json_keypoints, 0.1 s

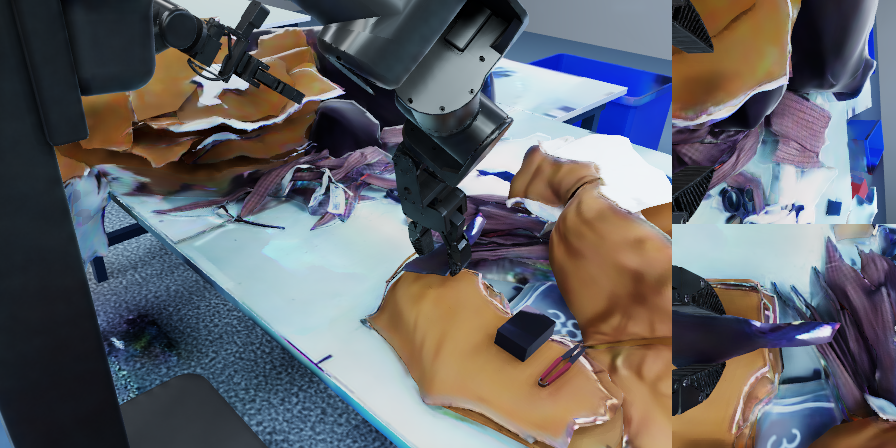R 329 -355 118, 34 7 -94, 8 -100 -4, 46. L 479 223 214, 80 -13 -59, -16 -99 -1, 105. Camera -326 -849 657, 57 65 -51, 75 -66 0
{"right": {"points": [288.5, -363.1, 230.1, 326.6, -322.3, 118.9, 331.7, -388.1, 116.2]}, "left": {"points": [383.1, 238.2, 284.4, 469.0, 161.0, 213.8, 489.3, 284.5, 214.6]}}

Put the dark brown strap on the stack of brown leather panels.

{"right": {"points": [292.2, -398.4, 228.2, 332.5, -380.9, 116.1, 333.6, -402.1, 115.2]}}
